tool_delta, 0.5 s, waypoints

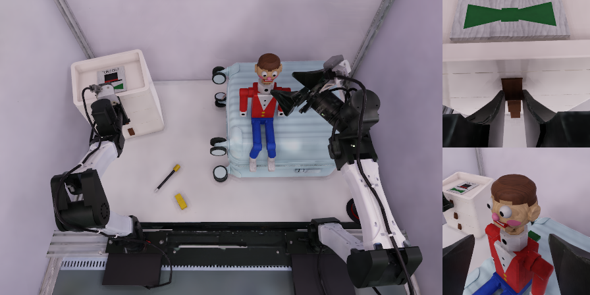R 153 521 510, -67 -20 72, 73 0 68, 84. L -414 765 637, -27 27 92, 96 1 27, 17. Camera 971, -3 85 52, 100 4 0

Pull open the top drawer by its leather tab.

R500500500500500500501 L491499468500503500483
